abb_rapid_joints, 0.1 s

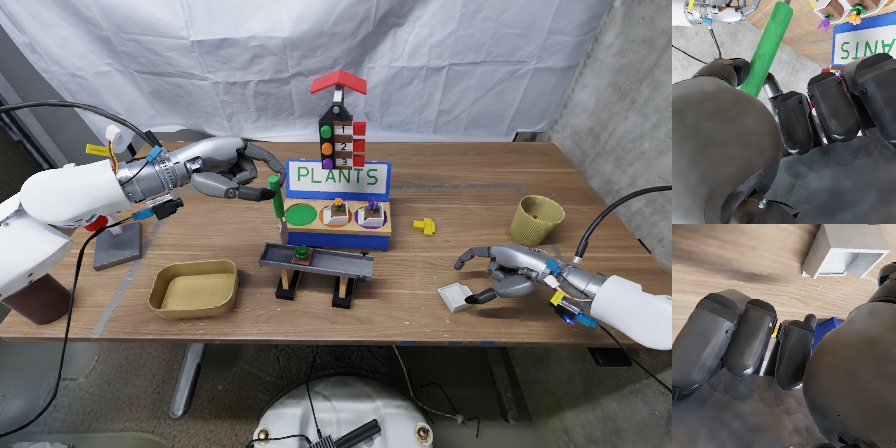R joints -87 -64 0 -100 -11 22 4, 406 -245 50, -2 46 -89, -100 1 3, 69, tips -79 -126 220, -79 -209 222, -31 -144 124, -10 -148 122, 4 -150 110. L joints 62 56 3 -108 -16 -25 -31, 427 127 286, -21 -83 -52, 97 -25 1, 13, tips -47 149 222, -46 172 223, -23 143 133, -4 147 129, 10 155 118. Camera 42 15 612, 69 3 -73, 3 -100 -1
T_ROB_R: MoveAbsJ [-86.7,-63.6,0.3,-100.2,-11.4,22.2,3.6], vmax, fine, tool0;
T_ROB_R: g_MoveTo 69.0;
T_ROB_R: Set_thumb [-79.3,-126.1,220.4];
T_ROB_R: Set_index [-78.8,-208.8,221.6];
T_ROB_R: Set_middle [-31.4,-144.0,123.8];
T_ROB_R: Set_ring [-9.9,-148.0,121.6];
T_ROB_R: Set_little [4.5,-149.5,110.3];
T_ROB_L: MoveAbsJ [62.1,56.0,3.1,-108.5,-16.0,-25.3,-31.0], vmax, fine, tool0;
T_ROB_L: g_MoveTo 13.1;
T_ROB_L: Set_thumb [-47.0,149.1,222.1];
T_ROB_L: Set_index [-45.8,171.7,223.0];
T_ROB_L: Set_middle [-22.8,143.5,132.9];
T_ROB_L: Set_ring [-3.7,147.4,129.4];
T_ROB_L: Set_little [10.5,154.5,117.6];

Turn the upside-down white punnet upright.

T_ROB_R: MoveAbsJ [-96.7,-59.8,5.4,-111.9,-13.5,6.7,-0.8], vmax, fine, tool0;
T_ROB_R: g_MoveTo 72.2;
T_ROB_R: Set_thumb [-79.2,-126.5,220.4];
T_ROB_R: Set_index [-78.7,-208.4,221.6];
T_ROB_R: Set_middle [-31.4,-143.9,124.0];
T_ROB_L: g_MoveTo 0.0;
T_ROB_L: Set_thumb [-47.5,148.7,222.3];
T_ROB_L: Set_index [-46.0,172.2,223.2];
T_ROB_L: Set_middle [-22.8,143.4,133.0];
T_ROB_L: Set_little [10.5,154.6,117.5];
